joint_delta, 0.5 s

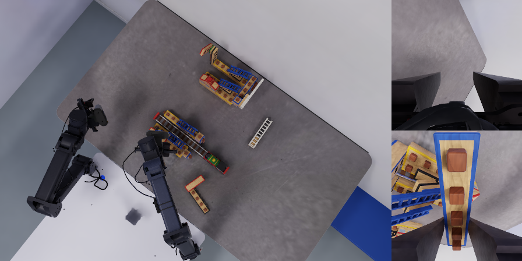R joints 56 116 113 -61 8 22, 287 92 188, 33 30 -89, -56 83 7, 31. L joints 18 46 38 -32 -8 70, 252 419 182, 66 37 -65, 43 52 74, 45. Camera 296 -116 1526, 10 9 -99, 61 -79 -1

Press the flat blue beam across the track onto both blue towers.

R435502550418528581469 L500500500500500500501
